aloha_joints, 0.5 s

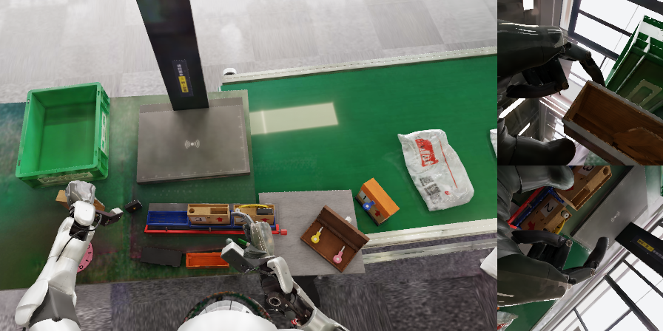R joints -14 0 47 -112 47 -12 31, 350 11 296, 38 80 -46, 88 -15 46, 62, tips 23 104 123, 22 176 123, 2 108 56, -15 114 66, -36 110 60. L joints -48 41 -48 -56 -71 -19 6, 520 544 130, 13 70 -71, -98 17 0, 62, tips 22 -104 129, 23 -178 127, 2 -109 60, -15 -115 69, -37 -114 64. Camera 73 -34 1300, 43 -1 -90, -3 -100 -1
[-0.835, 0.721, -0.835, -0.980, -1.233, -0.336, 0.103, 0.68, 0.022, -0.104, 0.129, 0.023, -0.178, 0.127, 0.002, -0.109, 0.060, -0.015, -0.115, 0.069, -0.037, -0.114, 0.064, -0.241, -0.002, 0.814, -1.960, 0.812, -0.211, 0.545, 0.68, 0.023, 0.104, 0.123, 0.022, 0.176, 0.123, 0.002, 0.108, 0.056, -0.015, 0.114, 0.066, -0.036, 0.110, 0.060]

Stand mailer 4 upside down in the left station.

[-0.852, 0.734, -0.892, -0.983, -1.183, -0.322, 0.131, 0.00, 0.021, -0.109, 0.126, 0.023, -0.159, 0.127, 0.002, -0.109, 0.060, -0.015, -0.115, 0.069, -0.037, -0.114, 0.064, -0.241, -0.002, 0.814, -1.960, 0.812, -0.211, 0.545, 0.73, 0.023, 0.104, 0.123, 0.022, 0.176, 0.123, 0.002, 0.108, 0.056, -0.015, 0.114, 0.066, -0.036, 0.110, 0.060]
